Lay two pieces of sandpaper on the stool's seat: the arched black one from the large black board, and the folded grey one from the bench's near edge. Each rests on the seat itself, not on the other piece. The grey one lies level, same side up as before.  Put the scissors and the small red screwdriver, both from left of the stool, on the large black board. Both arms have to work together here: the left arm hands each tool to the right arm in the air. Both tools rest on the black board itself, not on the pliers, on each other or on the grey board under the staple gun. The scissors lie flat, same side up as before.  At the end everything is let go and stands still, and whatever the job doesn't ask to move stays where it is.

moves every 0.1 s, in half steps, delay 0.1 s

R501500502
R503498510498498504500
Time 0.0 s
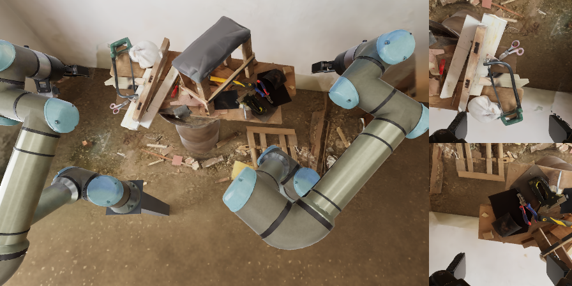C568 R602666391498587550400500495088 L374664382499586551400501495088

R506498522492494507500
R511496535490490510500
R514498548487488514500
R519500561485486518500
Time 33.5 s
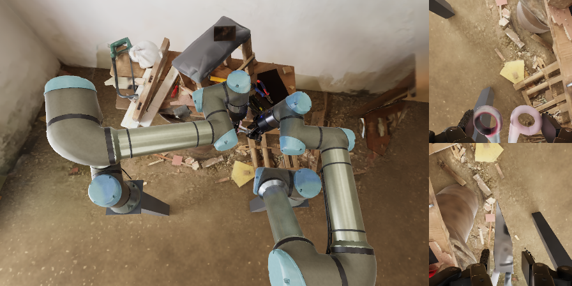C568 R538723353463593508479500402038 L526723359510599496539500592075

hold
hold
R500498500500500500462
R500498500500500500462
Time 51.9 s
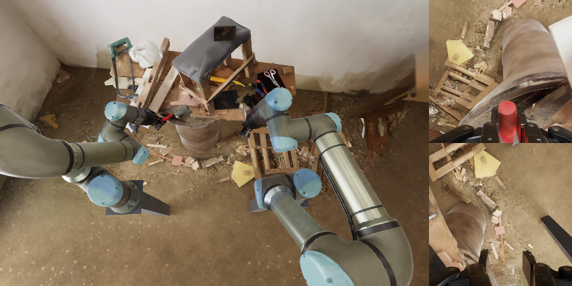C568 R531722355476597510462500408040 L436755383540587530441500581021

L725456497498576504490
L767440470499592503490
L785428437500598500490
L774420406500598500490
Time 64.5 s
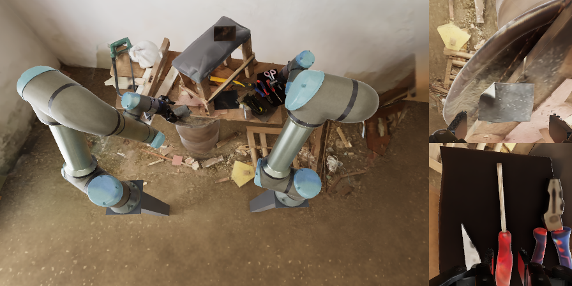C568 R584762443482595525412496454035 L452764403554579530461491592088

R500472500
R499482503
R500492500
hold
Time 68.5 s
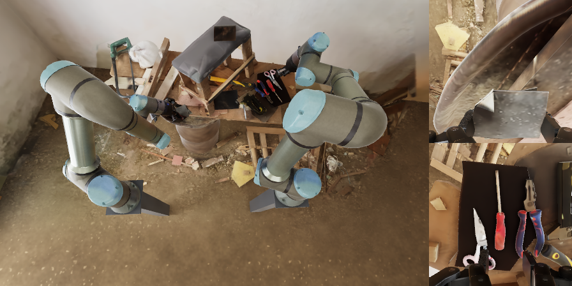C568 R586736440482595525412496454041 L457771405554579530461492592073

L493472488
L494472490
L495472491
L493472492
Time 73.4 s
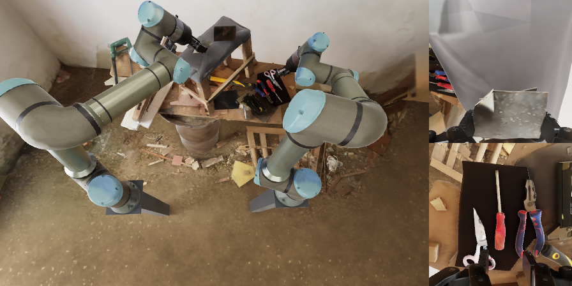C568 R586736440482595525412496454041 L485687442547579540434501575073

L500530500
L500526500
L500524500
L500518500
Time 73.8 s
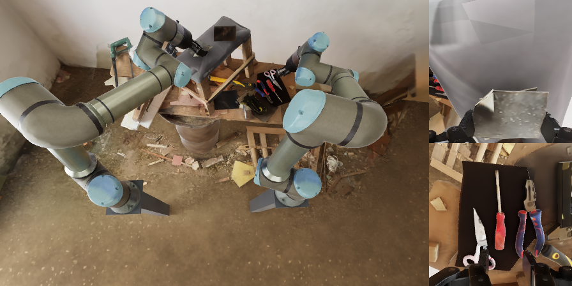C568 R586736440482595525412496454041 L485692442547579540434501575073

L500516500
L500512500
L500512500
L500510500
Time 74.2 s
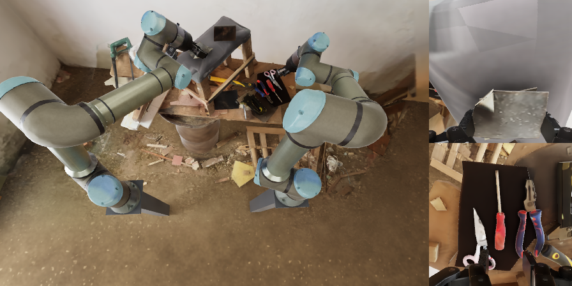C568 R586736440482595525412496454041 L485695442547579540434501575073

L500510500
L500506500
hold
L500500500500500500515
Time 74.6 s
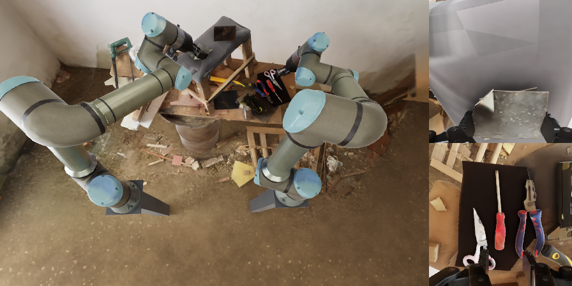C568 R586736440482595525412496454041 L485696442547579540434501575073

L500500500500500500515
L500500500500500500515
L500500500500500500511
L496490498
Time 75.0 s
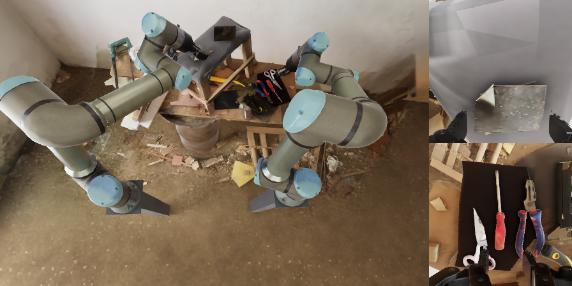C568 R586736440482595525412496454041 L485696442547579540434501575088

L493482495
L491472492
L489468493
L491468492
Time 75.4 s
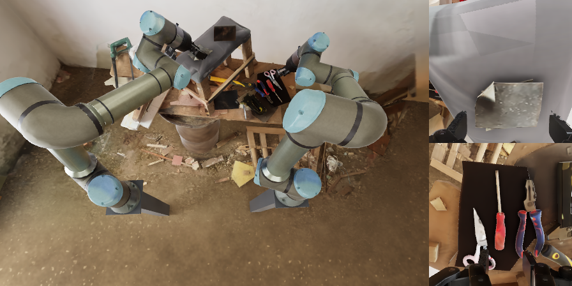C568 R586736440482595525412496454041 L483694441547579540434501575088

L489468493
L491468492
L491468492
L494478494
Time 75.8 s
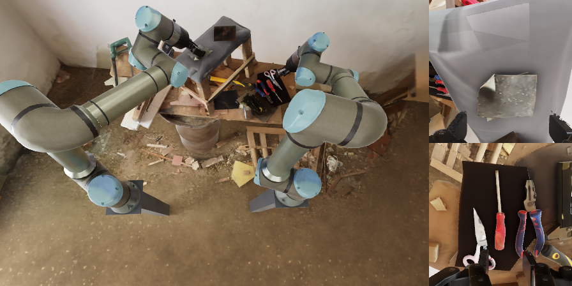C568 R586736440482595525412496454041 L482689440547579540434501575088

L496488498
L499496498
L499496498
hold
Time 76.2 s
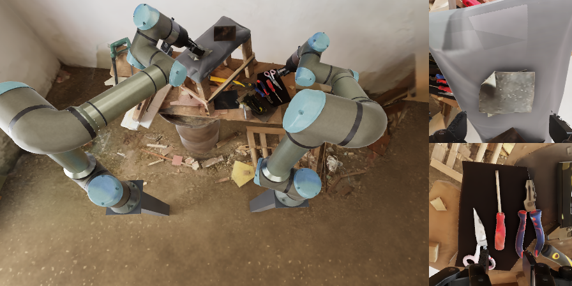C568 R586736440482595525412496454041 L481687439547579540434501575088

hold
hold
L489458493
L466382473
L456350463
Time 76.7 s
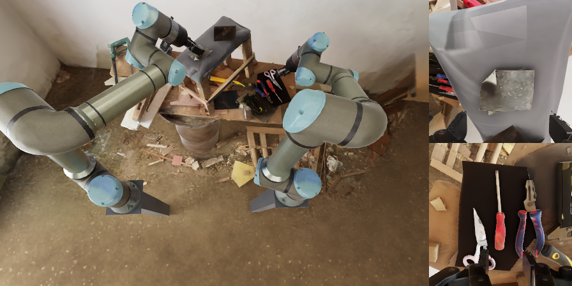C568 R586736440482595525412496454041 L480682438547579540434501575088

L471402473
L491472492
hold
hold
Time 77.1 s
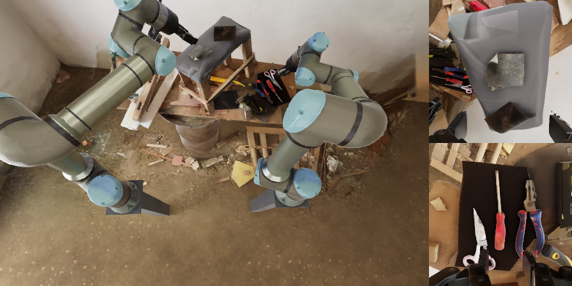C568 R586736440482595525412496454041 L475667434547579540434501575088

hold
hold
hold
hold
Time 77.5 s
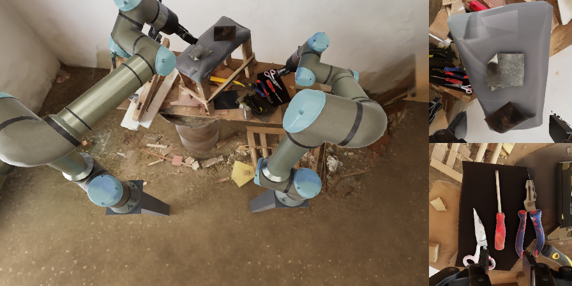C568 R586736440482595525412496454041 L475667434547579540434501575088

hold
hold
hold
hold
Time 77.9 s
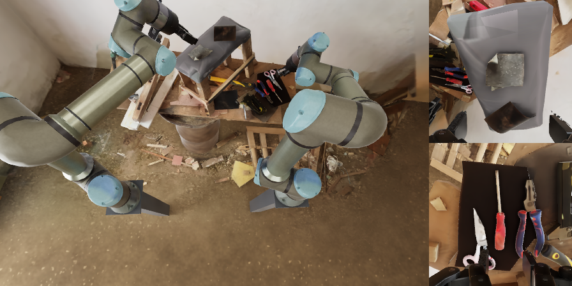C568 R586736440482595525412496454041 L475667434547579540434501575088

hold
hold
hold
hold
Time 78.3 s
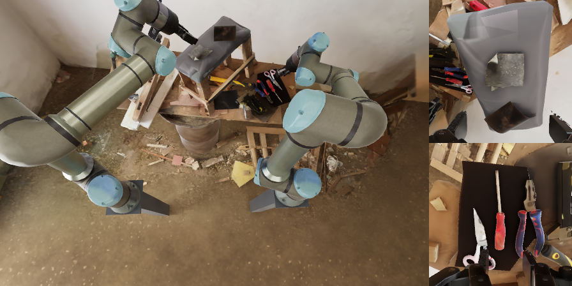C568 R586736440482595525412496454041 L475667434547579540434501575088

done
